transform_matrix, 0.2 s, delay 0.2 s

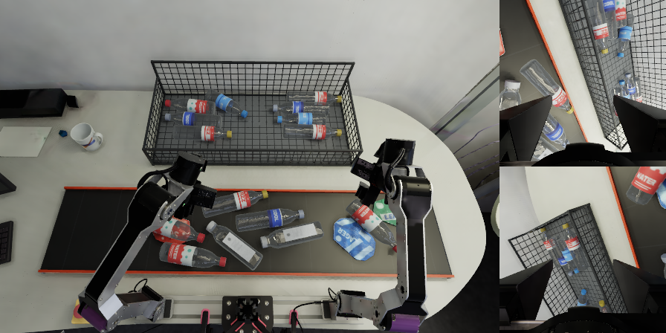R 349 -334 337, 57 -12 -81, -73 38 -57, 80. L 311 140 341, 58 -11 -81, 76 -29 58, 75. Camera 2 2 1048, 45 0 -90, 1 -100 1
right matrix: -0.376 -0.732 0.569 0.349 -0.918 0.380 -0.118 -0.334 -0.130 -0.566 -0.814 0.337; gripper: 0.080
left matrix: 0.300 0.760 0.577 0.311 0.950 -0.294 -0.107 0.140 0.088 0.580 -0.810 0.341; gripper: 0.075

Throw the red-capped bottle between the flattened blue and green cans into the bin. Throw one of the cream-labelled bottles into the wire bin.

right matrix: -0.489 -0.761 0.427 0.329 -0.863 0.492 -0.113 -0.360 -0.124 -0.423 -0.897 0.283
left matrix: 0.385 0.813 0.436 0.280 0.919 -0.380 -0.103 0.116 0.082 0.441 -0.894 0.288; gripper: 0.076
